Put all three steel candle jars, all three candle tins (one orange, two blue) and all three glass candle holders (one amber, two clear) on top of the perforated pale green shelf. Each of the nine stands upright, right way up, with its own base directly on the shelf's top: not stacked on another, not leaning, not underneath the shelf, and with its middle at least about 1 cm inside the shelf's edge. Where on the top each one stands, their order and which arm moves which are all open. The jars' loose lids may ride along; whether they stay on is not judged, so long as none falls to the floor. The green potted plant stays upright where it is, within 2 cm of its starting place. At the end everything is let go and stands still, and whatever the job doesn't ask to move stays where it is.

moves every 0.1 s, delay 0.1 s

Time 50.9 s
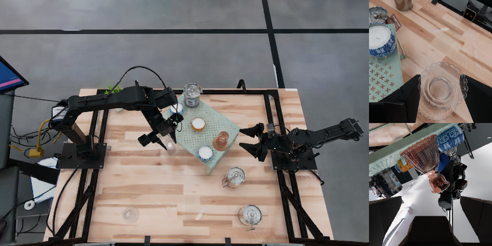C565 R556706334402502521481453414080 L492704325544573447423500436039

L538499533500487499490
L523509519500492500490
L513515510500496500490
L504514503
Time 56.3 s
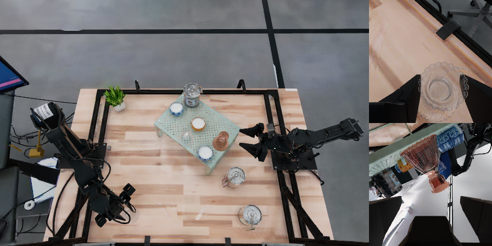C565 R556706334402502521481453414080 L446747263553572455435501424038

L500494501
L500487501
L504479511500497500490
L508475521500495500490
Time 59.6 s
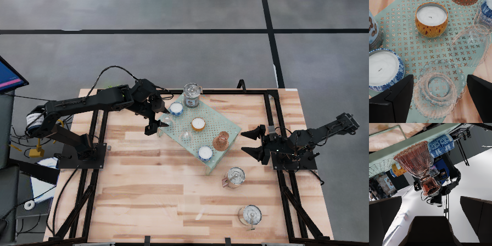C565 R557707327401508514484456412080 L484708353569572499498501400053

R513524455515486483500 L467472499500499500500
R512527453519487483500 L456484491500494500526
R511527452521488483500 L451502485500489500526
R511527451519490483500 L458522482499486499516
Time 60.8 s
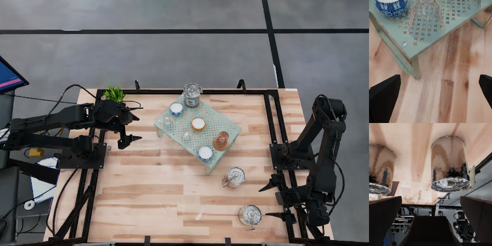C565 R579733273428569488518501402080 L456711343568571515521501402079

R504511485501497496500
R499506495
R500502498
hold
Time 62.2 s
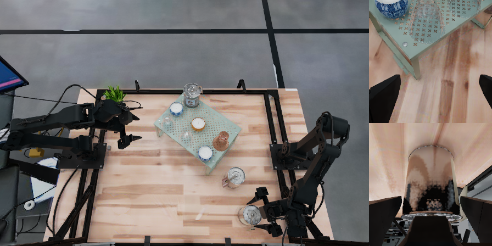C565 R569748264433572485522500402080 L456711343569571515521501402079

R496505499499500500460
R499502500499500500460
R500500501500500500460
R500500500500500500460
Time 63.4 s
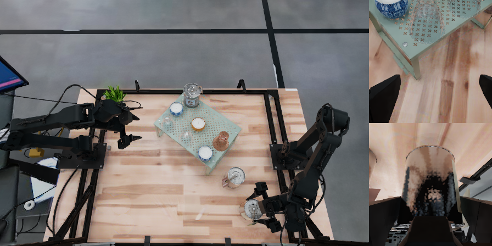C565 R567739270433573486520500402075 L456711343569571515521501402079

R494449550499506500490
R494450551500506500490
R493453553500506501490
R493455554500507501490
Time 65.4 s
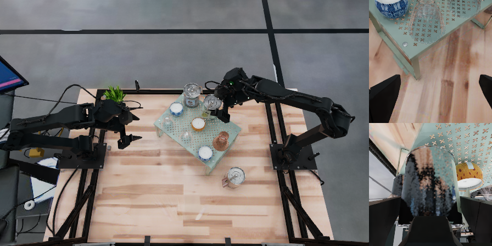C565 R527708370432573511482499402075 L456711343569571515521501402079

R497512501
R498508500
R499502499
hold
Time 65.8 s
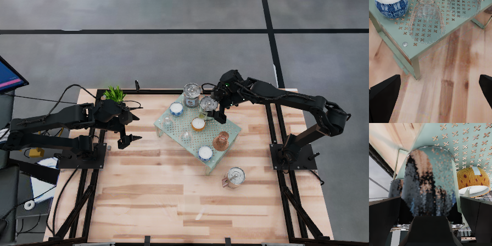C565 R525712370432572511484499401075 L456711343569571515521501402079

hold
hold
R500501500500500500514
R500501500500500500506
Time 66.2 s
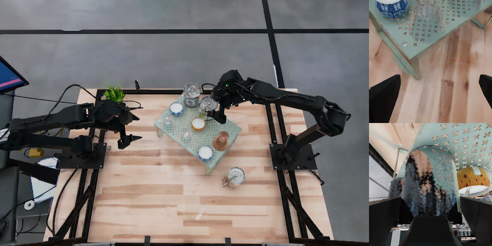C565 R525712370432572511484499401075 L456711343569571515521501402079

R505495499500500500506
R510490498
R523476496
R532466495
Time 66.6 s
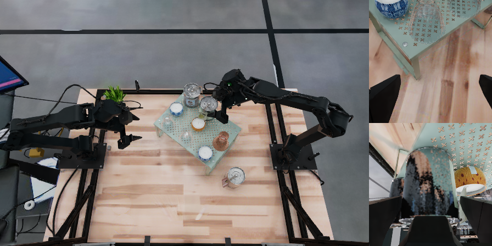C565 R528709369432572511483499401080 L456711343569571515521501402079

R540468481
R545475469500499499500
R544493451
R540507441500498499500
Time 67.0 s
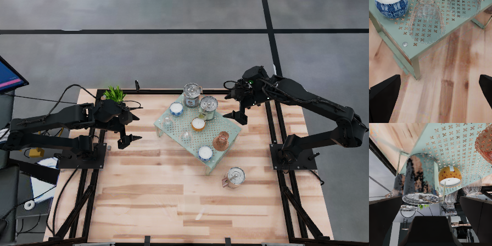C565 R544698360432572510485499401080 L456711343569571515521501402079

R530524436
R522533437499499499500
R517543440499498499500
R515547443500496500500
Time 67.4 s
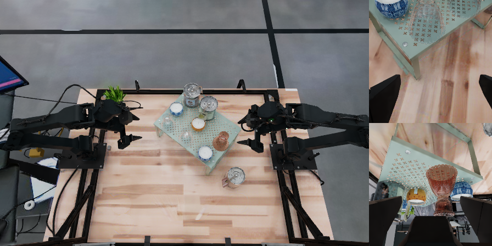C565 R556708335433573508488499401080 L456711343569571515521501402079

R519547445500494501500
R525544447500492501500
R525540454500492501500
R523536459500492501500
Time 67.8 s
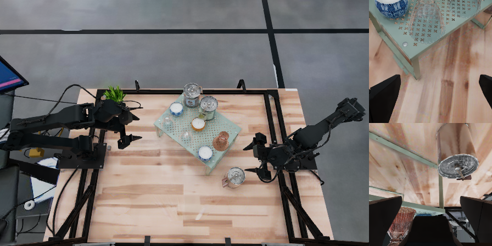C565 R564726313432573501498500400080 L456711343569571515521501402079

R512527473500495501500
R502519485
R498509495
R500503498
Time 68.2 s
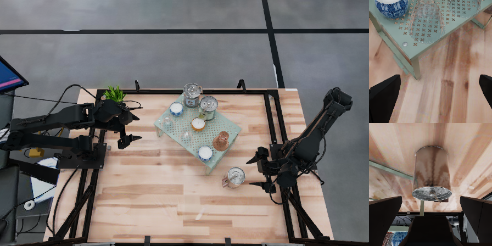C565 R568736304431573497504500400080 L456711343569571515521501402079

hold
hold
hold
R494506501
R488511501
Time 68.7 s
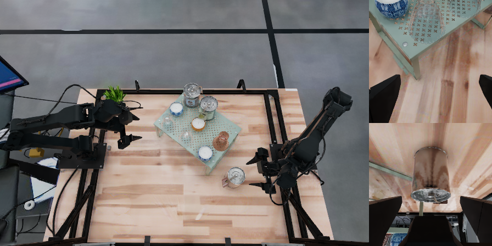C565 R568737304431573498503500400080 L456711343569571515521501402079

R479520500
R473526499500499500500
R475525499
R480520499
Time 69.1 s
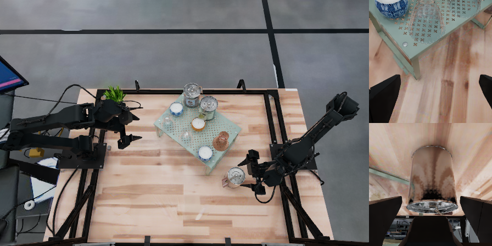C565 R560745304431573497503500400080 L456711343569571515521501402079

R487514499
R491509500
R496504499500499500460
R498501499500499500460
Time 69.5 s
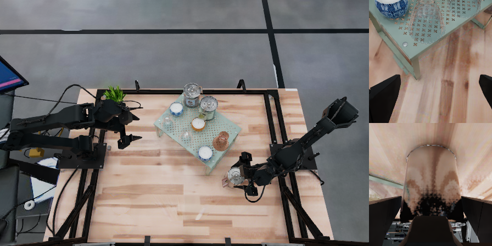C565 R555750303431573497504499400077 L456711343569571515521501402079

R500500500500500500460
R500500500500500500460
R500500500500500500460
hold
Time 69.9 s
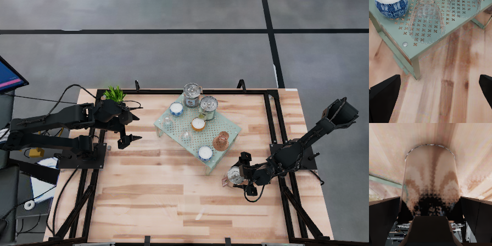C565 R555750303431572497504499400075 L456711343569571515521501402079

R500492500
R501484500
R505466508500498500490
R509451515499496501490
R514441527500495501490
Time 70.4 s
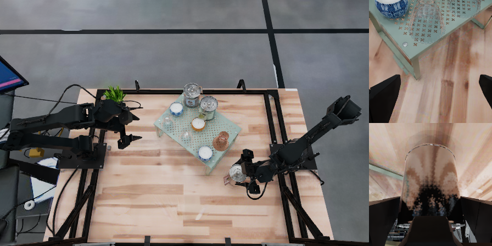C565 R556741305432573496505499400075 L456711343569571515521501402079

R517437535500496501490
R515438543500499500490
R513441547500502500490
R505449551500507501490
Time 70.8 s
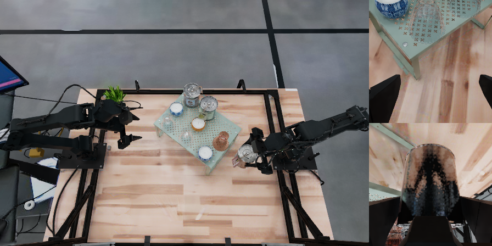C565 R562718320432573494508499400075 L456711343569571515521501402079

R500456554500510501490
R483471555500510501490
R470483555500509501490
R461502545500505501490
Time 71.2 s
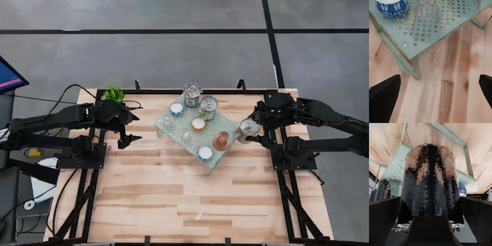C565 R559703342431573503495499400075 L456711343569571515521501402079

R458514536
R471520519
R486521508
R496515501
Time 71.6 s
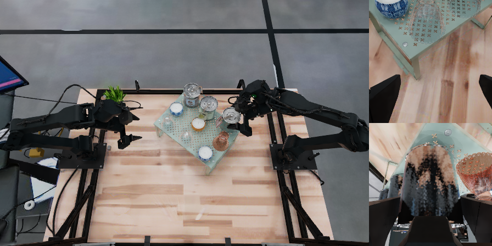C565 R546709354432573505492499400075 L456711343569571515521501402079

R499508501
hold
hold
hold
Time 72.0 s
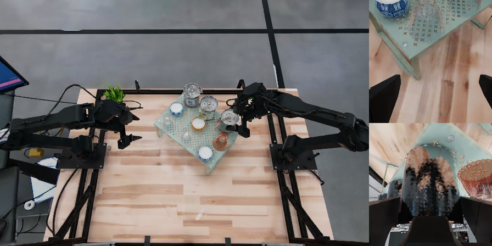C565 R545712354431572505492499400075 L456711343569571515521501402079

hold
R500500500501500500514
R499500499500499500506
R504496499500500500506
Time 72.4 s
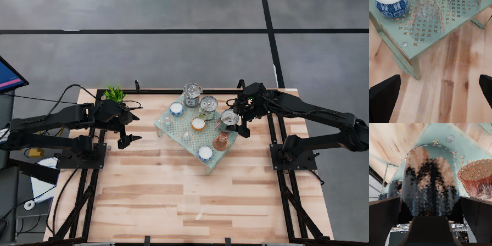C565 R545712354431572505492499400077 L456711343569571515521501402079

R508491499
R518479499
R527471498
R532467491
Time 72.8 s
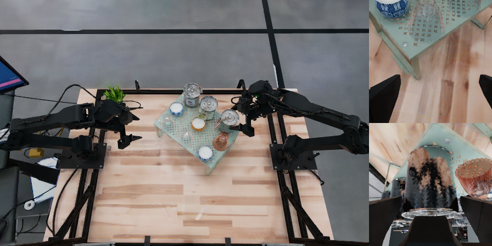C565 R550707354431572505491499400080 L456711343569571515521501402079

R532468487
R522476487
R513484489
R504493494
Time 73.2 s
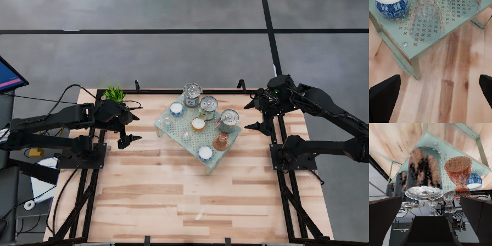C565 R561696349431572505492499400080 L456711343569571515521501402079

R501497498
hold
hold
hold
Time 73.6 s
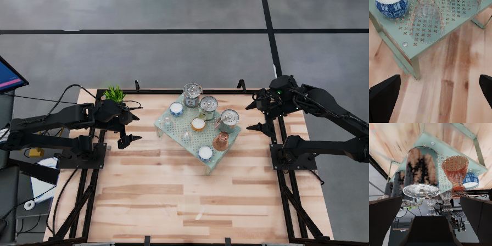C565 R562695348431572505492499400080 L456711343569571515521501402079

hold
hold
hold
hold
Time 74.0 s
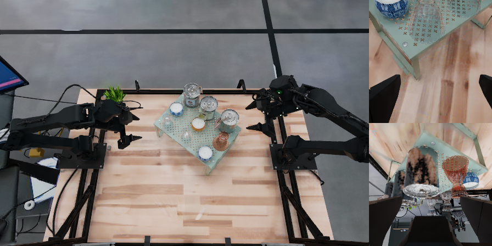C565 R562695348431572505492499400080 L456711343569571515521501402079

hold
hold
hold
hold
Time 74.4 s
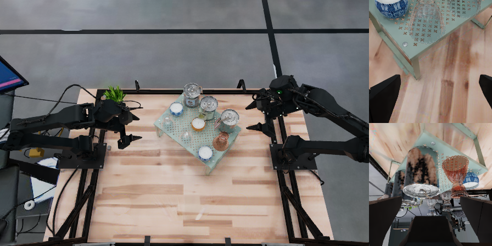C565 R562695348431572505492499400080 L456711343569571515521501402079

hold
hold
hold
hold
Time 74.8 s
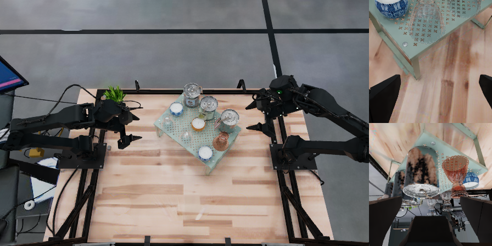C565 R562695348431572505492499400080 L456711343569571515521501402079

done
